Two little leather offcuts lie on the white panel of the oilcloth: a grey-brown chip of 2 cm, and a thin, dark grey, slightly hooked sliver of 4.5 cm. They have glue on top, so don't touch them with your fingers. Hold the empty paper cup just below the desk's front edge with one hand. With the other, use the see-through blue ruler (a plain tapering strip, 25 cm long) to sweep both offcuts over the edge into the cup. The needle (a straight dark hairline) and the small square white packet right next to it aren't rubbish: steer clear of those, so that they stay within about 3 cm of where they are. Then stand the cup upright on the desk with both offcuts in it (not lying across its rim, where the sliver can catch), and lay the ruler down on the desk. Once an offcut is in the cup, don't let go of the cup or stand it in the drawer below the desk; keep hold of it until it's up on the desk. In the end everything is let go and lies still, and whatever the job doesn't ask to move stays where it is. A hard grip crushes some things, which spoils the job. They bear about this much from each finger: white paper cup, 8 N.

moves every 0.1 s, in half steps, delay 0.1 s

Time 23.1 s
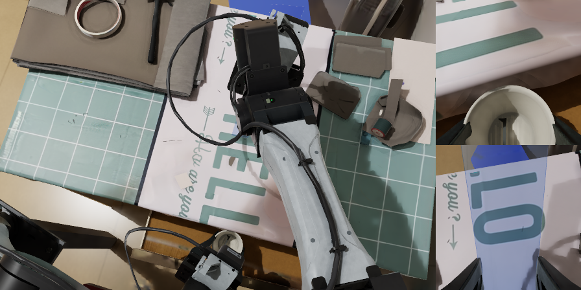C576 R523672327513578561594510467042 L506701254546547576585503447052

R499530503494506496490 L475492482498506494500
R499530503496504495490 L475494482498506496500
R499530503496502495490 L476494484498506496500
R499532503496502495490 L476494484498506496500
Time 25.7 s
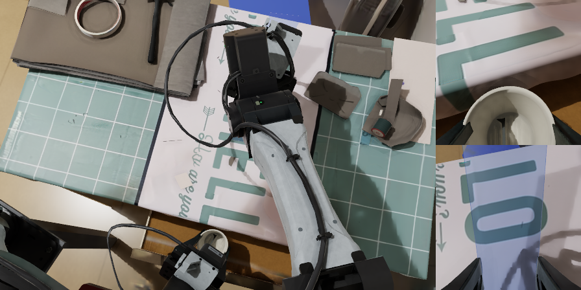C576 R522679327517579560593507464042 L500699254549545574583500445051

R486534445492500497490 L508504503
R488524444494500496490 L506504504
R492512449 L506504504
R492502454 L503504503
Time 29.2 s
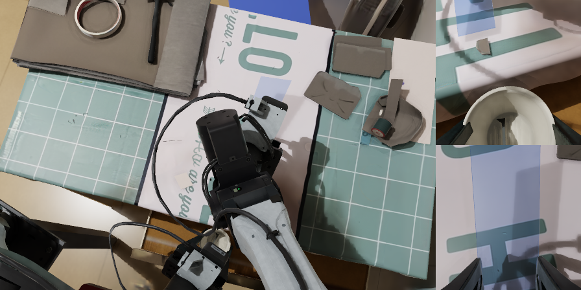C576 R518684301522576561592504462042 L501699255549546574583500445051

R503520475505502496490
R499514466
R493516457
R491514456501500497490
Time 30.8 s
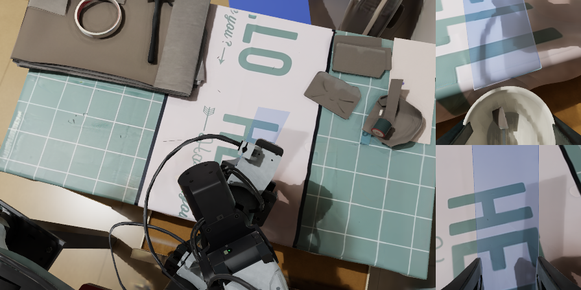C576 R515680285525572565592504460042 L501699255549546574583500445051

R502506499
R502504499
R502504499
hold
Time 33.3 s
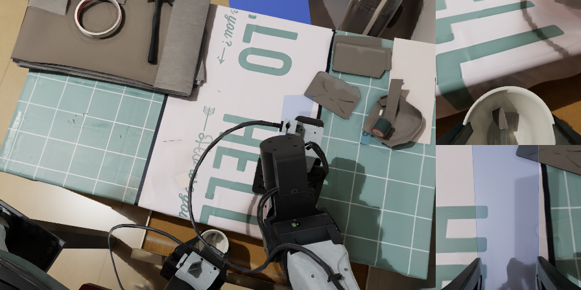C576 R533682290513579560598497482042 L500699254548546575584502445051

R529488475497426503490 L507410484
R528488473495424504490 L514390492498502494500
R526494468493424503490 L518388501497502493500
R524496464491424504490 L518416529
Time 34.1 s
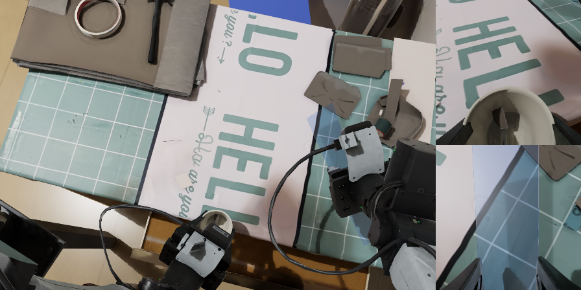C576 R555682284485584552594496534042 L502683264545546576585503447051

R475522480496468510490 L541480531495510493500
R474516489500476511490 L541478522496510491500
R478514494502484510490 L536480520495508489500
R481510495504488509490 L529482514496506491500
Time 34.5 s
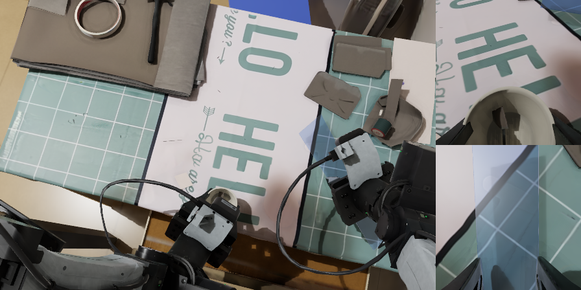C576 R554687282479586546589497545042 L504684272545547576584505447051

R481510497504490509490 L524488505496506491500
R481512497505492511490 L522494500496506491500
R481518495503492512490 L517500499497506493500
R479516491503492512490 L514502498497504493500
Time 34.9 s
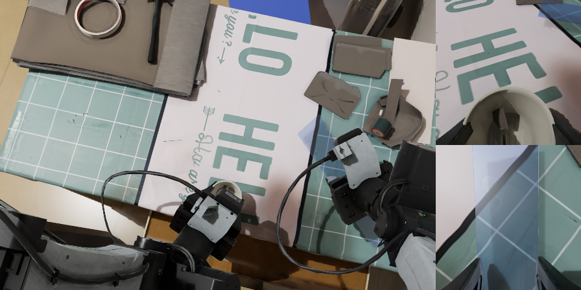C576 R554688283479586546589497546042 L506684274547547575584504446051

R481518491502492510490 L514504497498504494500
R481518491502492510490 L513508495498504494500
R479516491502492510490 L510506494
R480516489500492511490 L508506494
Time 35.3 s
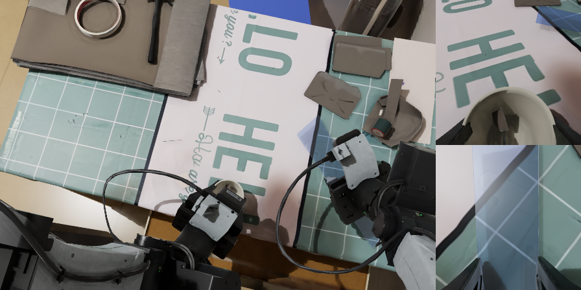C576 R554690283479586546588496547042 L507685275548545575584502446051

R480510489500492511490 L506504493
R481508491503492512490 L506502493
R481506491503492512490 L506502493
R481506491503492512490 L506502493
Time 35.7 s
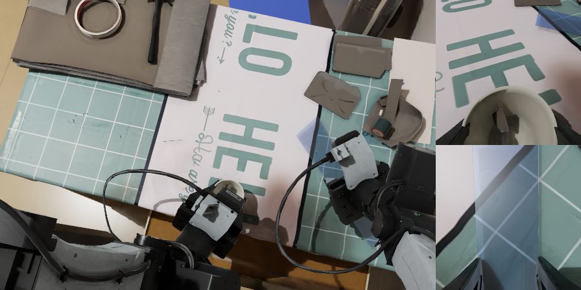C576 R554691283479586546588496547042 L507685275548545575584502445051

R478506489500492511490 L506502493
R478506489500492511490 L506500493
R481506491500494511490 L505500496
R485504491499496507490
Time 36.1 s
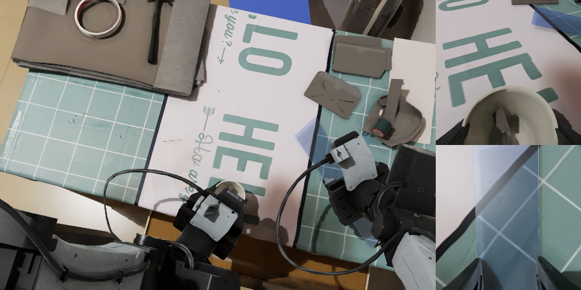C576 R553691282476585547588498548042 L507686274549546574583501444051

R491504493
R495504493
R498504494
R498504494
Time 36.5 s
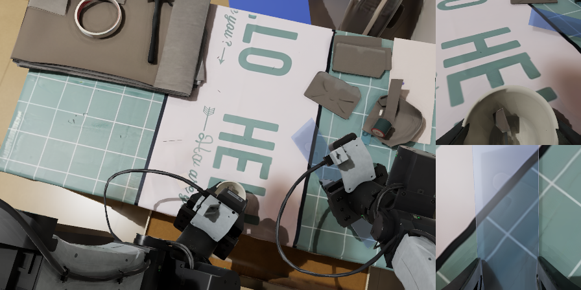C576 R552691282474584547587500549042 L508686274549546574583501444051

R498504494
R498504496
R500504496
R500504496
R500504496
R500502496
R500502496
R500502496
R500502496498500501514 L500498500500500500511
R500500496 L500498500500500500511
R501498497500500500515 L500498500500500500520
R504498498499502498505 L500498500500500500514
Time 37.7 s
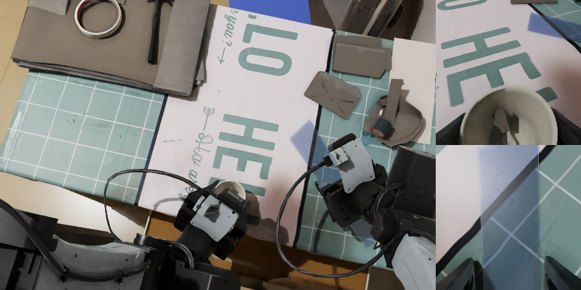C576 R551691282472584547587501550055 L508686274549546574583501444065

R506494498 L495490493500500500507
R506488498 L492484486
R509468496 L483468475
R513446495 L477450464
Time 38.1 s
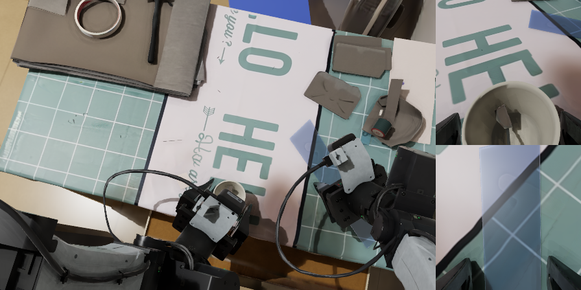C576 R551691282472584546587502550058 L507687273549547574583503444075

R521412489 L474414463500496494500
R533380491505502496500 L472390468501494493500
R535372505512500493500 L473390483502492495500
R530382509517498493500 L471404492506492498500
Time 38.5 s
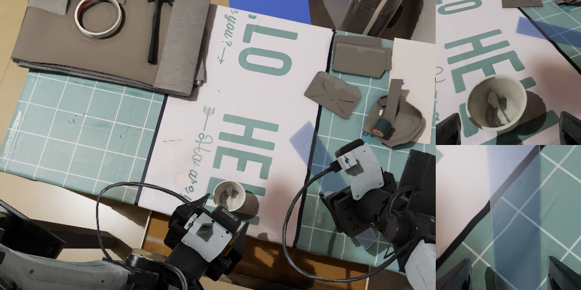C576 R553684277471587541587506548058 L505676265551548571581499442075

R515420509513496495500 L472442505507492501500
R507448508509496496500 L473468509508492503500
R504458516511496495500 L480480510507494501500
R507456523516496496500 L489478509506494498500
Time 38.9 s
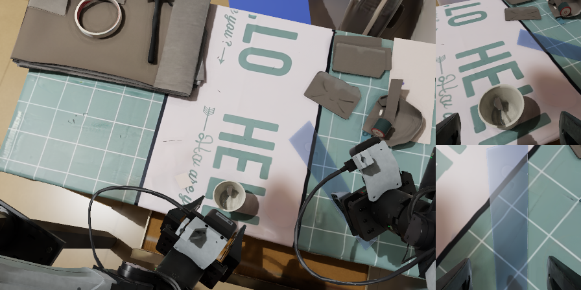C576 R555677275472587540587506548058 L503669264550548572582501443075

R510454529519498494500 L494476507504496494500
R511452532519498494500 L496476506504496494500
R510456529517498495500 L497478503502496495500
R508464525516498496500 L499482503
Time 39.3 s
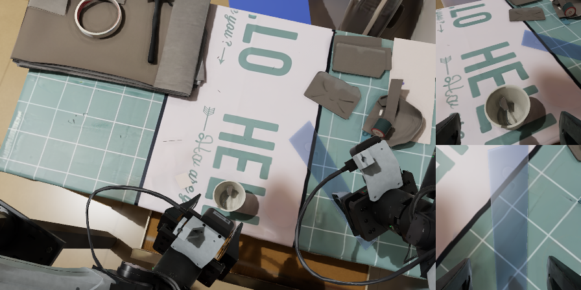C576 R555675276472587541587505549058 L502668265549548573583502444075

R503480514510500498500 L500488500
R500496504
hold
R497504499
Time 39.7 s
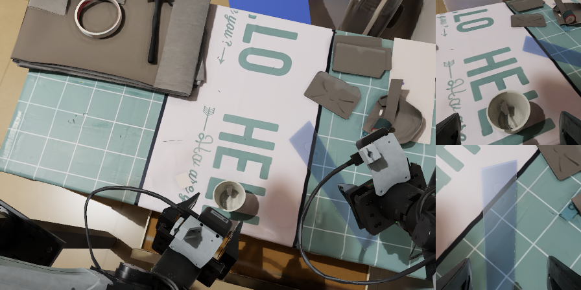C576 R556671278474585546587500549058 L502666265548546574584501445075

R497506497
R498506496
R498506496
R498506494
R498506494
R498506496
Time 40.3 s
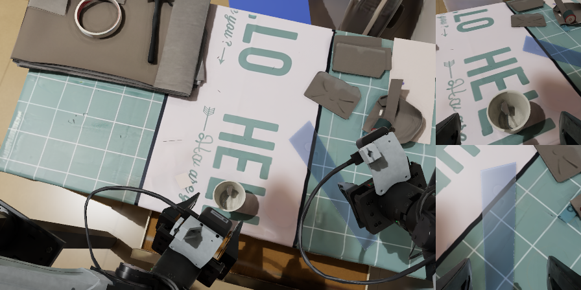C576 R556671279474584547587500550058 L502666265548546574584501445075

R499504498
hold
hold
hold
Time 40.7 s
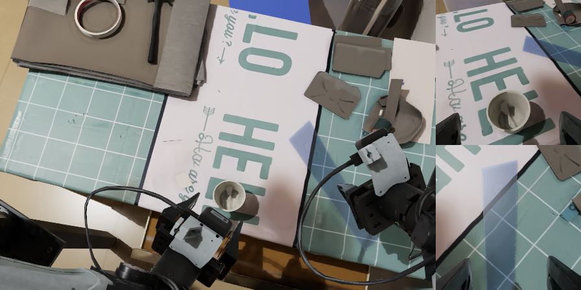C576 R556671278473584546587500550058 L502666265548546574584501445075

hold
hold
hold
hold
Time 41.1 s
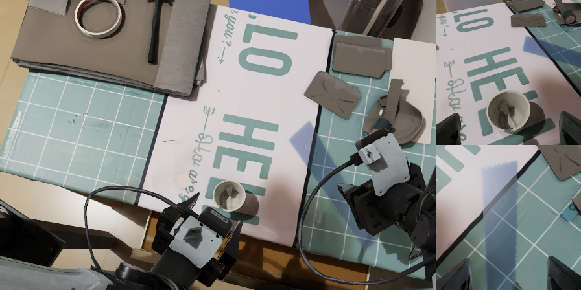C576 R556671278473584546587500549058 L502666265548546574584501445075

hold
hold
hold
hold
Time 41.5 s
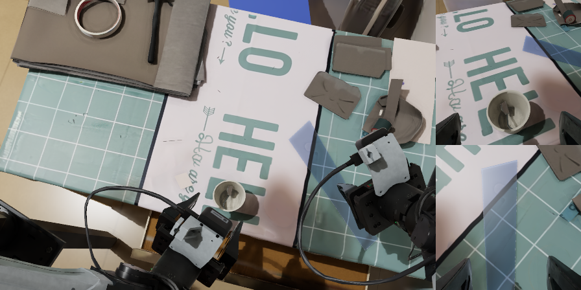C576 R556671278473584546587500549058 L502666265548546574584501445075

done
